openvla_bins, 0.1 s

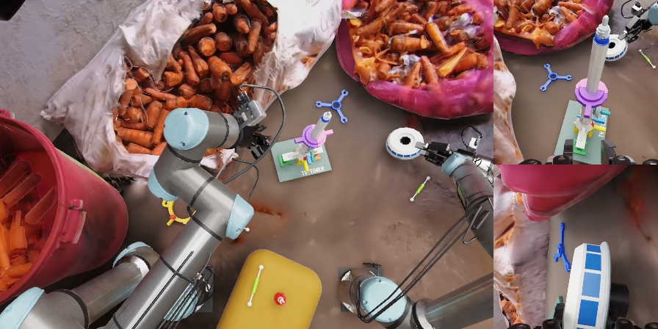R 609 -59 1233, -83 -34 45, 31 39 87, 38. L 45 -78 891, 52 -4 85, 44 86 -24, 29. Camera 1265, 0 -24 -97

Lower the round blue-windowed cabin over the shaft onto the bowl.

127 129 118 125 127 128 1 147 138 127 127 115 136 81
